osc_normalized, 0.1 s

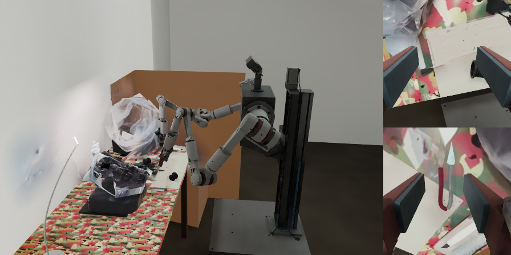R 632 -228 58, 1 0 -100, 55 -84 0, 41. L 549 166 137, 32 -6 -95, -23 -97 -2, 61. Base. Head 0 46. Camera 188 1812 955, 11 -93 -34, -99 -12 0

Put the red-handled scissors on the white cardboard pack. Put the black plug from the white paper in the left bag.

[0.000, 0.000, 0.000, 0.000, 0.000, 0.000, -0.08, -0.100, -0.104, -0.080, -0.009, 0.016, -0.037, -0.59, 0.000, 0.000, 0.000, 0.000, 0.000]
